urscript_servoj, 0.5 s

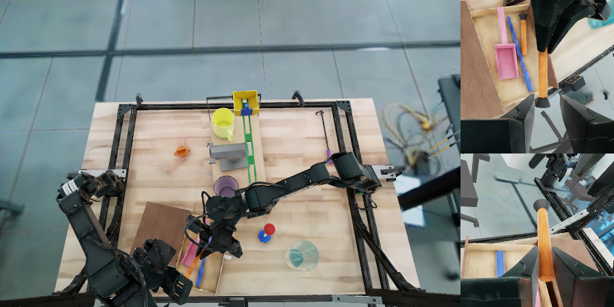R joints 17 128 97 1 -30 -45, -244 106 173, -68 60 -42, 41 79 46, 12. L joints -54 115 118 -83 -22 -114, -295 163 230, 11 -41 -91, -47 -82 31, 24. Camera -304 5 1036, 40 1 -92, -1 -100 -2
servoj([0.2898, 2.2327, 1.6867, 0.0219, -0.5192, -0.7864]) # right
rq_move(218) # right
servoj([-0.9483, 2.0143, 2.0596, -1.4563, -0.3829, -1.9926]) # left
rq_move(178) # left

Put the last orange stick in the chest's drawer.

servoj([0.2898, 2.2335, 1.6867, 0.0219, -0.5201, -0.7864]) # right
rq_move(255) # right
servoj([-0.9299, 2.0063, 1.9696, -1.3677, -0.3782, -1.9667]) # left
rq_move(177) # left
